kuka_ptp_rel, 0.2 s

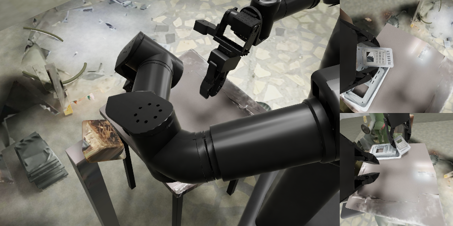R joints -32 -45 59 -123 -138 10 -69, 329 -30 103, 13 40 -91, -27 -87 -42, 30. L joints -76 34 -94 -97 35 66 -32, 469 115 50, 9 -13 -99, -98 -19 -6, 67. Camera 108 599 873, 30 -52 -80, -87 -49 0

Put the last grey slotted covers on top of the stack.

L: PTP_REL {A1 8.53, A2 -0.70, A3 14.18, A4 0.04, A5 10.20, A6 12.21, A7 13.87}
L: GRIP(56.0)
